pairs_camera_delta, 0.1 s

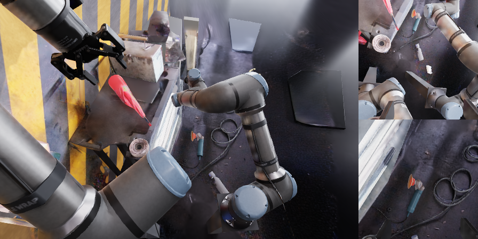R 116 -155 1371, 10 35 93, 94 -35 3, 87. L -172 -112 469, 34 42 84, 90 -41 -16, 87. Camera 1850, -2 -57 -82

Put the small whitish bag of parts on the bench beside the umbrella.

R: position x=+110 y=+48 z=+93 rotation rx=-2.7 ry=+1.9 rz=-1.3 grip=+1 | L: position x=+0 y=+0 z=+0
